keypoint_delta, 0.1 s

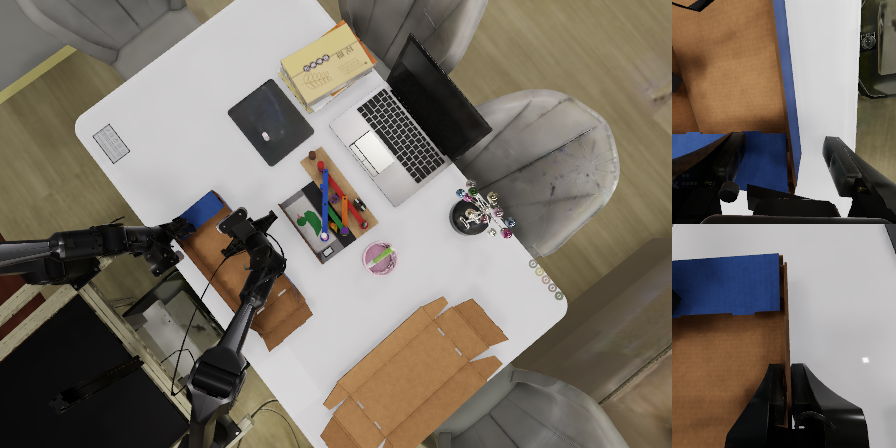R -247 1034 91, -46 75 47, 76 7 64, 3. L -406 1017 53, 26 96 8, -84 27 -47, 67. Camera 1063, 0 100 9, 100 0 0

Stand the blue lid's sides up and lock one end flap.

R501524495506507491499508485 L492507510475502525512501482
